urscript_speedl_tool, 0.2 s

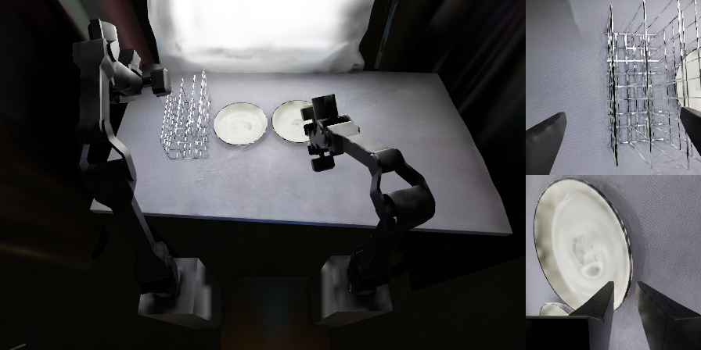R 131 782 557, -15 82 56, 21 58 -79, 17. L -326 645 609, 13 90 42, 99 -16 4, 86. Camera 850, -1 88 48, 100 2 0

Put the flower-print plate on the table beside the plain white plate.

speedl(in_tool([0.000, -0.030, -0.150, 0.03, 0.00, 0.01]), a=5) # right
rq_move(85) # right
speedl(in_tool([0.000, 0.000, 0.000, 0.00, 0.00, 0.00]), a=5) # left
rq_move(0) # left
